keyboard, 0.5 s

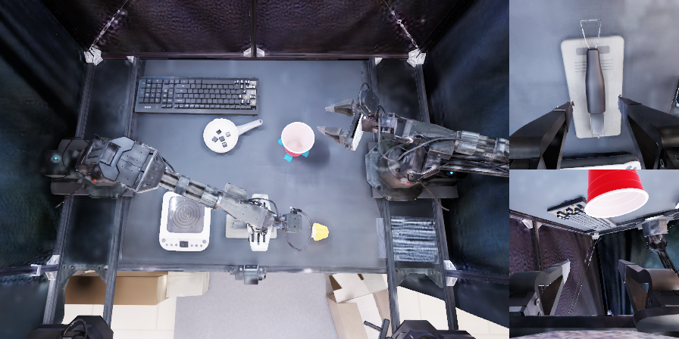R 192 803 354, -86 39 34, -42 -14 -90, 61. L 4 942 71, 2 100 0, -2 0 -100, 47. Camera 1004, -1 97 25, 100 1 0

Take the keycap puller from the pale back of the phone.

L> f14 s1 q1 x44
